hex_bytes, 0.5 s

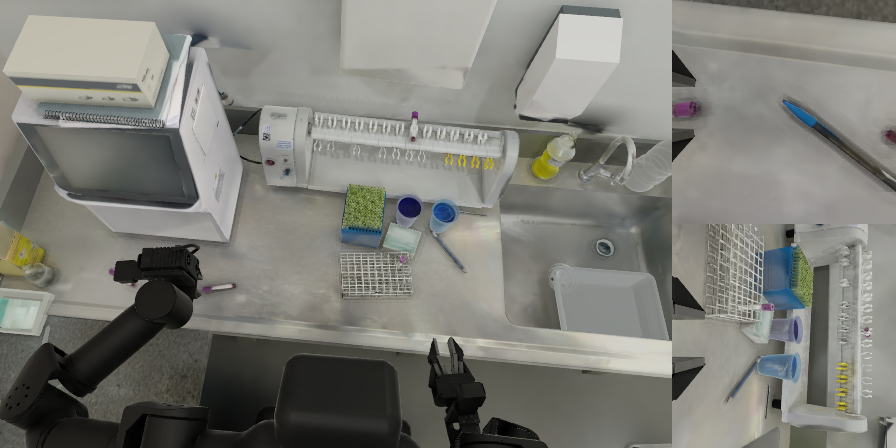R 247 1044 173, -7 27 96, 100 0 7, 29. L -331 1101 326, 2 100 5, -4 -5 100, 32. Camera 1159, 1 91 41, 100 -1 0

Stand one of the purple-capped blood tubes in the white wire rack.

800800800800800800B7B74A80F8858596F4716B39
